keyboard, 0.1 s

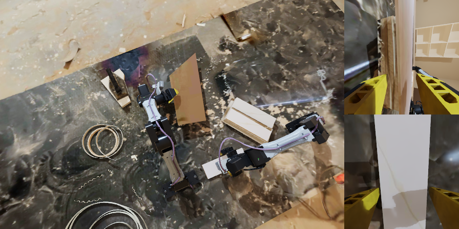R 298 1003 3, -29 95 -11, -38 -1 93, 94. L 16 937 383, 86 28 42, 29 -96 5, 54. Camera 1023, 0 96 27, 100 0 0

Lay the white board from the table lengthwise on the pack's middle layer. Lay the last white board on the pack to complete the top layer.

L> x1
